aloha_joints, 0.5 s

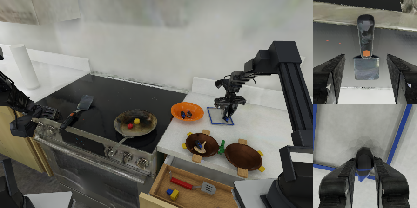R joints -10 58 -28 3 54 -20, 536 -392 30, 6 1 -100, 11 -99 -1, 22. L joints 21 39 11 -69 22 -79, 519 421 87, 56 -16 -81, 28 96 1, 53. Camera -186 16 596, 84 -6 -54, -8 -100 0
[0.359, 0.675, 0.197, -1.203, 0.385, -1.376, 0.81, -0.177, 1.019, -0.486, 0.045, 0.946, -0.342, 0.34]

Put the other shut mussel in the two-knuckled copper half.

[0.359, 0.675, 0.197, -1.203, 0.385, -1.376, 0.83, -0.090, 0.681, -0.027, 0.025, 0.776, -0.236, 0.17]
